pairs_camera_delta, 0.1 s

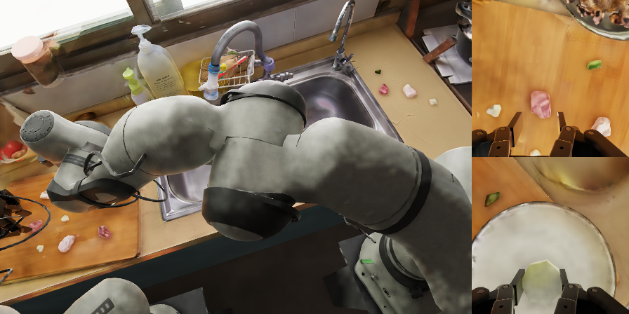R -392 64 870, -5 34 94, 54 -79 31, 44. L -603 187 828, 13 44 89, -35 -82 45, 46. Camera 807, -12 -44 -89

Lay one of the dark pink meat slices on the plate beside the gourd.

R: position x=-3 y=+4 z=+4 rotation rx=-0.5 ry=-0.1 rz=-0.4 grip=-40 | L: position x=+0 y=+0 z=+0 grip=+1
